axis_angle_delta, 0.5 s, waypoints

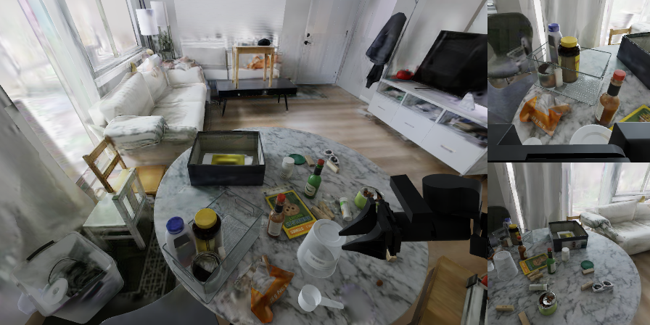R 380 86 176, 72 58 -38, 62 -78 0, 32. Camera 358 433 589, 58 -53 -62, -65 -76 3

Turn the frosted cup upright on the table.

position: 1.2 0.6 -3.4; rotation: 0.62 -0.78 -0.06 9.2; gripper: 2.6
